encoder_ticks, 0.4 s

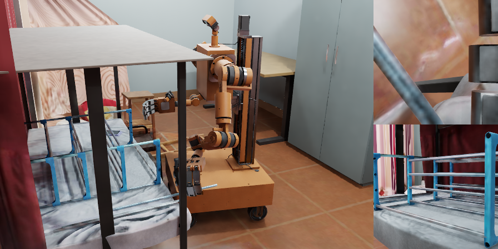R joints 54 -69 -85 -94 19 -27 90, 321 -323 216, -5 99 12, -59 -12 80, 114, tips -130 -31 146, -226 -161 109, -204 -194 105, -175 -219 94. L joints -95 -62 -24 89 61 -128 73, 310 556 19, -1 0 -100, -42 91 1, 35, tips -135 61 127, -131 103 125, -106 129 124, -83 154 110. Torso joints 358. Base. Camera 585 2128 964, -17 -92 -34, -98 18 0
2667,1265,1080,980,2264,1736,3070,114,-130,-31,146,-226,-161,109,-204,-194,105,-175,-219,94,962,1345,1773,3065,2738,594,2879,35,-135,61,127,-131,103,125,-106,129,124,-83,154,110,358,0,0,2048

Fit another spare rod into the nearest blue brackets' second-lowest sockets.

2667,1265,1080,980,2264,1736,3070,114,-131,-31,146,-225,-161,110,-203,-194,105,-174,-219,94,985,1336,1739,3057,2762,619,2882,34,-135,61,127,-130,103,125,-106,129,124,-84,154,109,358,0,0,2048
